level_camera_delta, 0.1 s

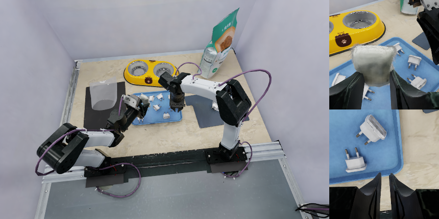R 51 818 456, 3 98 21, 100 -2 -8, 12. L -116 749 462, 53 2 85, 85 0 -53, 34. Camera 889, -2 87 49, 100 2 0

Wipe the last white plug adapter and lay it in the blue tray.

R582494511492527500499 L546499464500518499466
